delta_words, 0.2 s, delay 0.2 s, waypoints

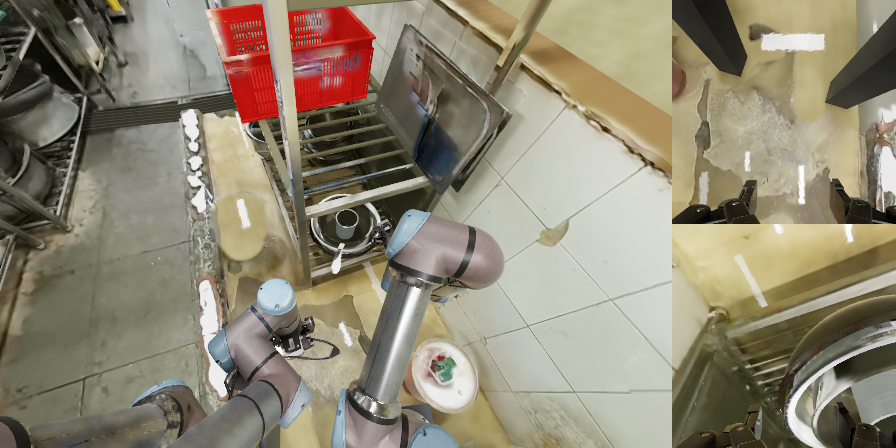R 267 1034 577, -1 80 60, -100 -2 2, 61. L -91 865 130, 3 99 -13, -93 -1 -37, 62. Camera 1432, 4 85 53, 100 -4 0

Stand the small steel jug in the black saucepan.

R right 9 up 5 near 16 tipaway 0 open 1 L right 0 tipaway 0 open 1
